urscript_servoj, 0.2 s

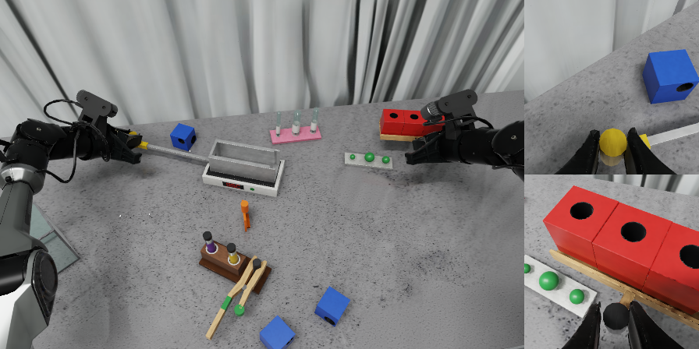R joints -17 97 -71 39 32 -59, 465 -338 97, 72 14 -68, 24 -97 5, 16. L joints 7 130 -115 -48 53 66, 590 250 63, 62 -52 -59, -63 -78 2, 17. Camera 8 50 657, 60 -8 -80, -14 -99 0
servoj([-0.3013, 1.6993, -1.2478, 0.6877, 0.5575, -1.0217]) # right
rq_move(215) # right
servoj([0.1189, 2.2730, -2.0081, -0.8458, 0.9167, 1.1508]) # left
rq_move(212) # left

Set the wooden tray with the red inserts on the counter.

servoj([-0.3798, 1.7717, -1.3153, 0.8353, 0.5616, -1.1597]) # right
rq_move(255) # right
servoj([0.1588, 2.2429, -1.9182, -0.9010, 0.8753, 1.2288]) # left
rq_move(255) # left
